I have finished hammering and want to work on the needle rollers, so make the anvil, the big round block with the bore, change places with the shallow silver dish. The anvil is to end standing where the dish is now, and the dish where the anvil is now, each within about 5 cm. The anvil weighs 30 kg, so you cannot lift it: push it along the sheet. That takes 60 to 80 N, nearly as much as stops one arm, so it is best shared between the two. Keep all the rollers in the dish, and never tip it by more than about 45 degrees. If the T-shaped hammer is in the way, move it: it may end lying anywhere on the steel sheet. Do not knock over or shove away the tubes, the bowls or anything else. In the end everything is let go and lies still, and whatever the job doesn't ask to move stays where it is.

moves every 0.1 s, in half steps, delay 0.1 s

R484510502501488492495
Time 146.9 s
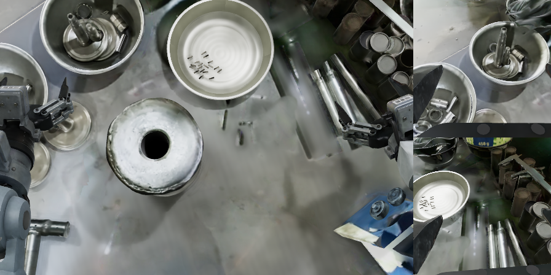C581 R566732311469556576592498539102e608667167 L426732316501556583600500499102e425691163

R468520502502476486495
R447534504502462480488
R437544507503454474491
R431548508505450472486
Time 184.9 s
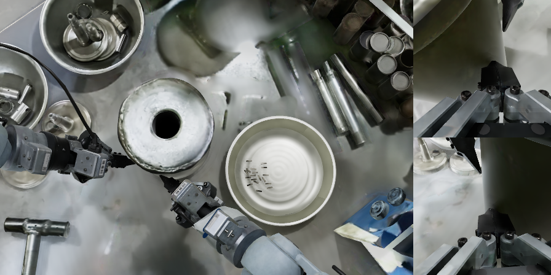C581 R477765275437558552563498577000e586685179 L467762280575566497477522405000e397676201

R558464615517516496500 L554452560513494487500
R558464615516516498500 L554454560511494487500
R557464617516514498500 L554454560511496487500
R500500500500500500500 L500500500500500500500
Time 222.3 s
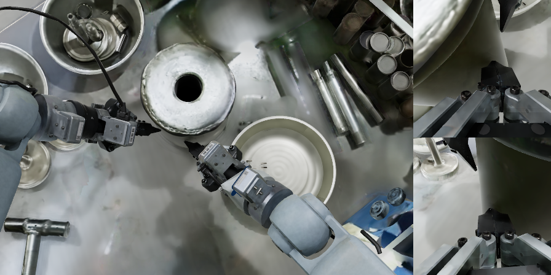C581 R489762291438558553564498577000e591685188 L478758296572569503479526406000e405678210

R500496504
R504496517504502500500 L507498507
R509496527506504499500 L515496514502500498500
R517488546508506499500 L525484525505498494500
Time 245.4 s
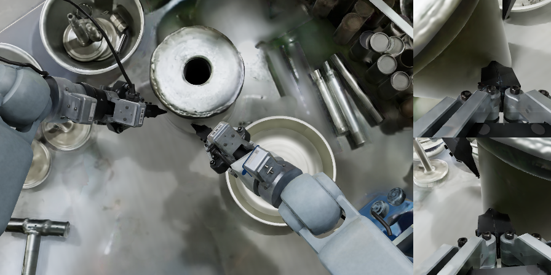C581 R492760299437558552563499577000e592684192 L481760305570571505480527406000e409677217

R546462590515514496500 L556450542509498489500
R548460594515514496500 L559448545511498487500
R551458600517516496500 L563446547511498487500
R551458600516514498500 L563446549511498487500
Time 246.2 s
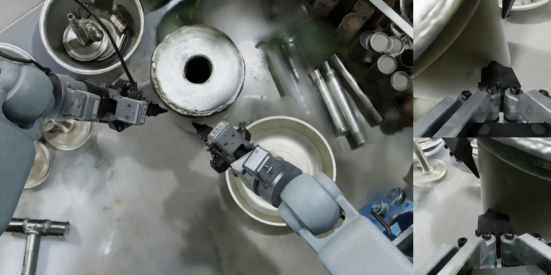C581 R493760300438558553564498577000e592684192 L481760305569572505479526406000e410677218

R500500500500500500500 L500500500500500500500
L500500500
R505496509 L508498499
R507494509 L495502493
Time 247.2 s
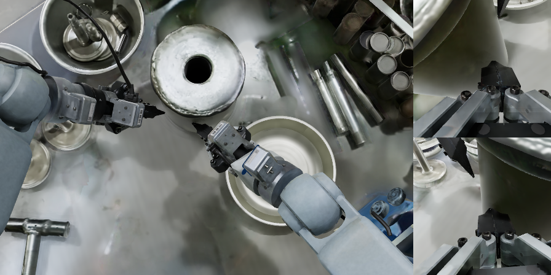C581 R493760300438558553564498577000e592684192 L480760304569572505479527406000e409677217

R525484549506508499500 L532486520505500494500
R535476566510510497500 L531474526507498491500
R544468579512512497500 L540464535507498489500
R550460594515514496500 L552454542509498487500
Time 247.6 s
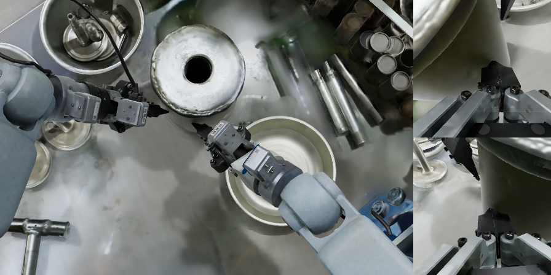C581 R493760300438558553564498577000e592684193 L482760305570572505479527406000e410677217

R553458600515514496500 L553450546511498487500
R557456607517514496500 L557448549511498487500
R557456607517514496500 L557448549511498487500
R557458607517514496500 L559448551511498487500
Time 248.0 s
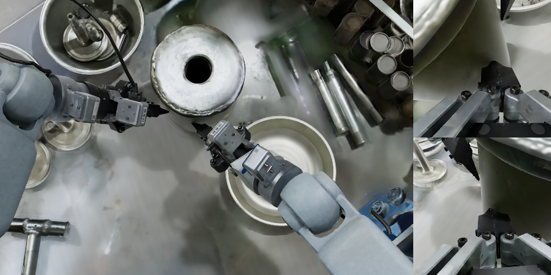C581 R493760300438558553564498577000e592684193 L482760305570571505479527406000e411677218

R558458609516514498500 L559448551511498487500
R558458609514514498500 L559448553511498487500
R558458611514514498500 L560448555511498487500
R558456613514514498500 L560448555511498487500
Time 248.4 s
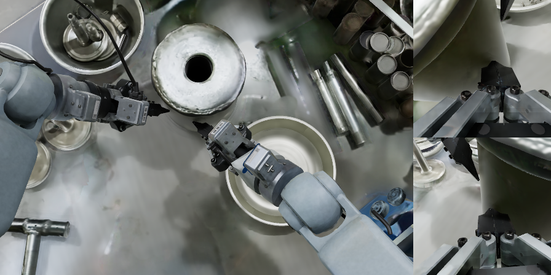C581 R493760300438558553564498577000e592684193 L482760306570571505479527406000e411677218

R560456615517514496500 L562448557511496487500e517488532
R560458615517514496500 L562448559511496487500e516488534
R560456615516514498500 L562448559511498487500
R559456617514514498500 L562448559509498487500
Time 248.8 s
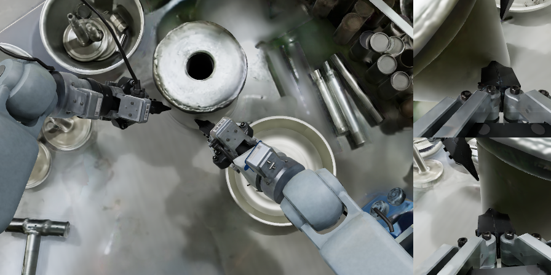C581 R494760302438558553564498577000e592684193 L483760306570571505479527406000e411676220

R500500500500500500500 L500500500500500500500
L500500500
R502496502 L519490514
R502496502 L504492504
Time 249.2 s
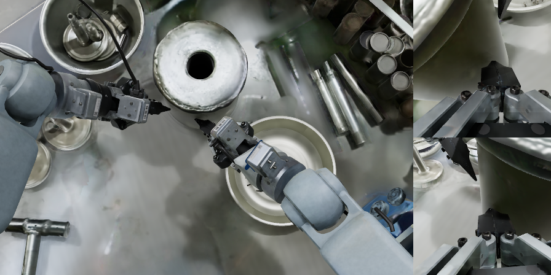C581 R494760302438558553564498577000e593684194 L482760306570571505479527406000e411676220

R502496504 L500496502e496502496
R502498504
R502498504
R502498504
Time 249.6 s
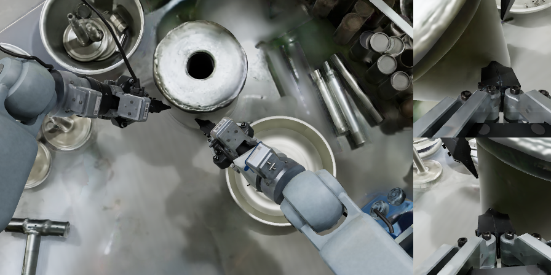C581 R494759302439558554564497576000e592684193 L483759307570571505479527406000e411676220

R502498504
R506496515 L511496505502500496500
R511496525504504500500 L521494510505498494500
R521486543506506499500 L532482522507498493500
R532478560508508499500 L541468531507498491500
R538468575510510497500 L550454540509498489500
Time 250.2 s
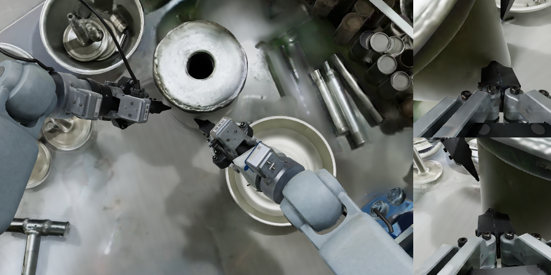C581 R494760302438557554564498577000e592684193 L483760307571571506479528406000e411676219

R546462590512512497500 L559444547511496487500
R548460594514512498500 L563442551513496487500
R551456600514514498500 L566438556514498485500
R551456600514514498500 L566438556514498483500
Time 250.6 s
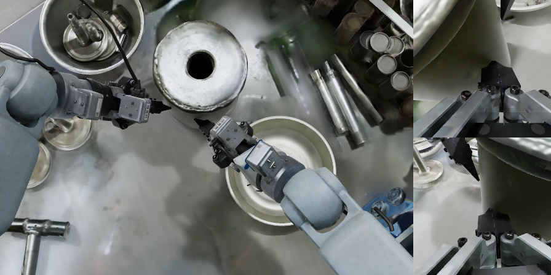C581 R494760302438558553564498577000e592684194 L483760307570571506479528406000e411677219

R551458600514514498500 L566440554512498483500
R500500500500500500500 L500500500500500500500
L500500500
R505496509 L517494508
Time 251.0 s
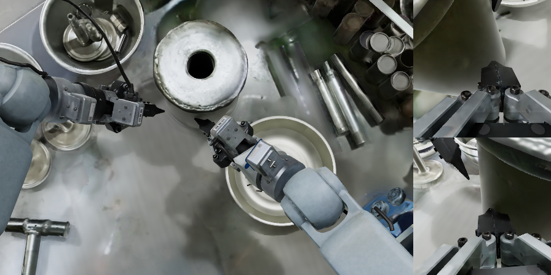C581 R494760302438558553564498577000e592684194 L481760306570571506480528406000e409677217

R505494509
R507494509 L494504499
R505496509 L494504499
R505496509 L494504499
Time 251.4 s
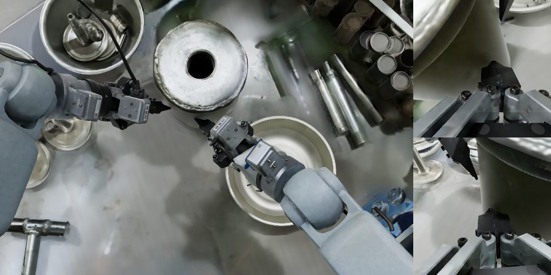C581 R494760302438558553564498577000e592684194 L483760307570571506480528406000e411677218

R512496519504502500500 L508498505502500498500
R517496532504504498500 L519494512
R527486549506506499500 L528484519503498494500
R535476566510510497500 L537470528505498492500
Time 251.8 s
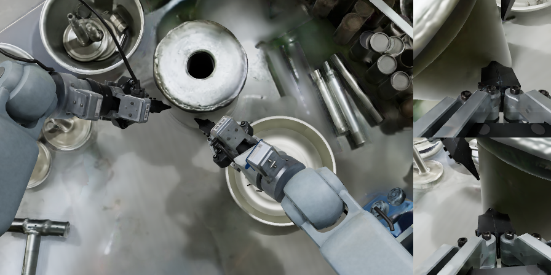C581 R494760302437557553564498577000e592684194 L483760307570571506480529406000e411677219

R544468579513512495500 L546460537507498491500
R552460594515514496500 L555450544509498489500
R555458601517514496500 L557446549511498487500
R557456605517516496500 L561444551512498485500
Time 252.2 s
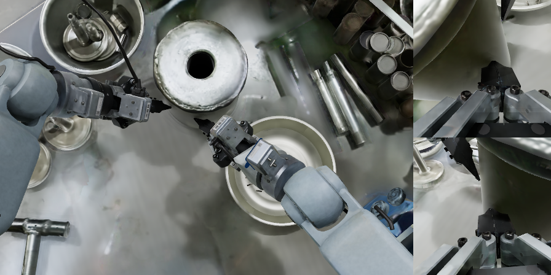C581 R494760302437558552563499577000e592684194 L483760307570572506479527406000e412677219

R559456607517516496500 L563444551512498485500
R557456607516514498500 L561446551511498487500
R557458607514512498500 L561446553511498487500
R556456609514512498500 L561446553511498487500
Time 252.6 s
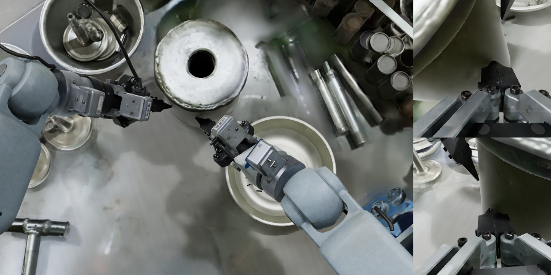C581 R494760303438558553564498577000e592684194 L483760308570571505479527406000e412676220

R556456609514514498500 L562446555511496487500e515488530
R556458609514514498500 L562446557511496487500e515488530
R556458611514514498500 L564446557512498485500
R558456613514514498500 L564444559512498485500
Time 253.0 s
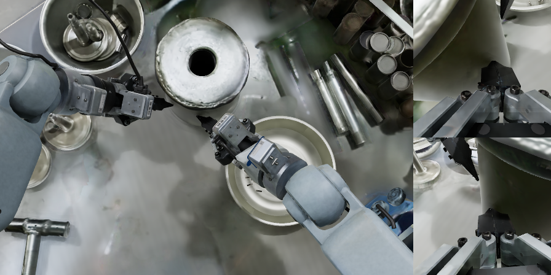C581 R495760303438558553564498577000e593684194 L483760308569572506479528406000e412676221

R500500500500500500500 L500500500500500500500
L500500500500500500500
R500496500 L517488508503498494500
R500496502 L516488504
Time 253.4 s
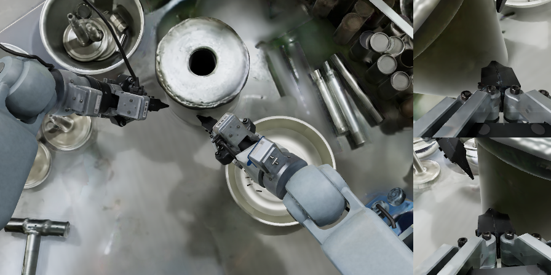C581 R495760303438558554564498577000e593684194 L483760308569572506479528406000e411675221

R502496502 L502494502e496500498
R502498504
R500498504
R506496515 L511496505502500498500
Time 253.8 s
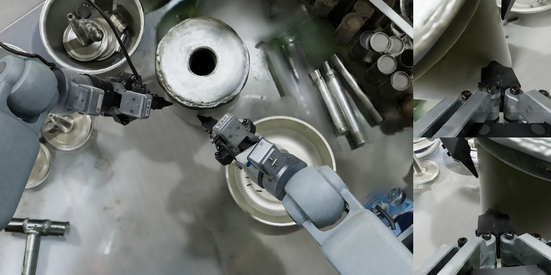C581 R495759303439558554565497576000e592684194 L483759309570571506480528406000e411676221

R511496525504502500500 L523494511
R519488542506506499500 L532482520505498494500
R530478558508508497500 L543466529509498491500
R538468573510510497500 L552454538509498489500
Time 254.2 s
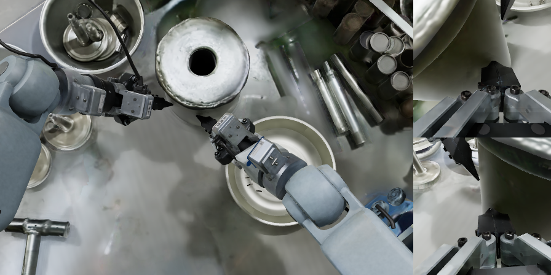C581 R495760303438557554564497577000e592684194 L484760309570571506479528406000e412676221

R500500500500500500500 L500500500500500500500
R500500500 L500500500
R500502500 L500500500
hold
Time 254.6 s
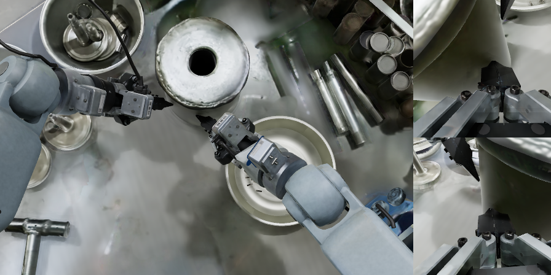C581 R495759303438557553564498577000e592684195 L484760309570571506479528406000e412676221

hold
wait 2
R509502511502502498500 L511496505502500498500
R516502522 L521494508502500496500
R524492539506506499500 L532482520505498494500
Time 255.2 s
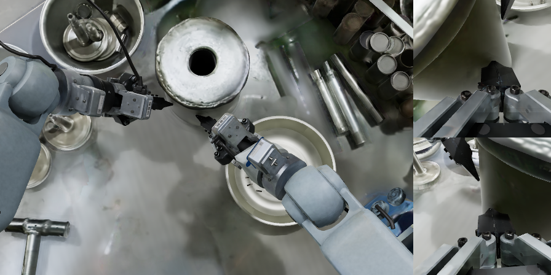C581 R494759303438557554564497577000e592684194 L483760309570571506479529407000e411676221

R532482556508508497500 L541470529507498493500
R540474571510510497500 L550458536509498489500
R547466584512512497500 L561446545509498487500
R550464590513514495500 L565444547509498487500
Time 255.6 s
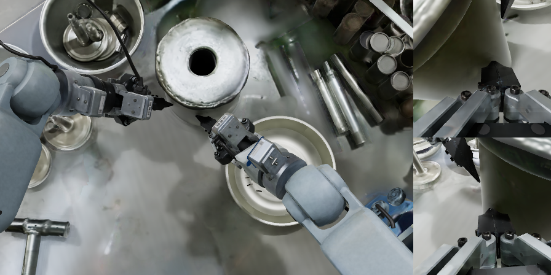C581 R494760303438557553564498577000e592684195 L483761309570571507480529406000e412676221

R554462597513514495500 L569440552512498485500
R554462597514514498500 L569442552512498485500
R554462597514514498500 L569442552512498485500
R553462599514514498500 L570442554512498485500e519490530
